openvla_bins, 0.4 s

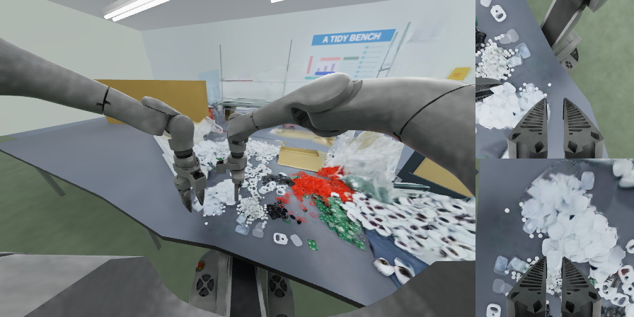R -6 193 710, -1 87 50, 2 -50 87, 38. L -175 194 564, -1 87 50, -73 33 -59, 42. Base. Camera 561, 1 -87 -50

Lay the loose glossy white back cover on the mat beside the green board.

130 124 126 129 127 127 72 128 128 128 128 128 128 91 128 128 128
